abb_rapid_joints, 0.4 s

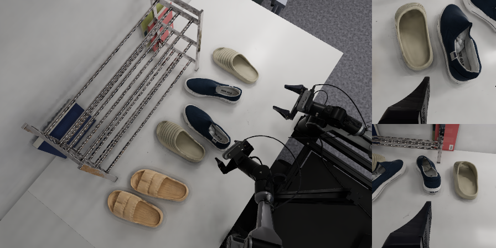R joints 2 0 0 -1 25 -5, 170 -290 142, 93 5 -37, 9 -99 9, 100. L joints -68 88 -47 57 40 -96, 230 28 126, 63 -19 -75, -25 -97 3, 100. Camera 266 277 1193, 15 -22 -96, -82 -58 0
T_ROB_R: MoveAbsJ [2.2,0.3,-0.3,-1.0,25.4,-4.9], vmax, fine, tool0;
T_ROB_R: g_MoveTo 99.8;
T_ROB_L: MoveAbsJ [-68.2,87.8,-47.1,56.7,40.0,-96.0], vmax, fine, tool0;
T_ROB_L: g_MoveTo 99.8;

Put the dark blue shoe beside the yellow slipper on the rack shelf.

T_ROB_L: MoveAbsJ [-70.0,91.3,-50.2,58.8,43.3,-98.8], vmax, fine, tool0;
